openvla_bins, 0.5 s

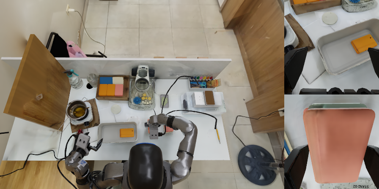R 65 201 992, -1 37 93, -100 3 -3, 67. L -253 226 825, 34 -45 83, 92 33 -20, 82. Camera 1037, 1 -37 -93

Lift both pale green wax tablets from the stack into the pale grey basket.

128 128 129 128 128 128 138 128 128 128 128 128 128 255
